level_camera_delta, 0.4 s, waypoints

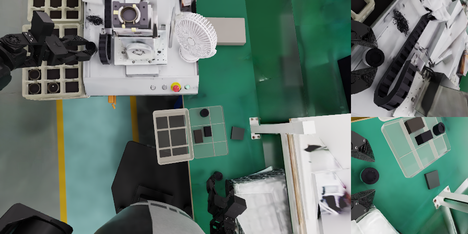R 249 830 -188, 24 79 56, 92 0 -40, 54. L -275 718 329, 56 71 42, 60 0 -80, 37. Camera 884, 7 99 9, 100 -7 0

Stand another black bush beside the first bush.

R500500500500500500501 L501491497500500500487
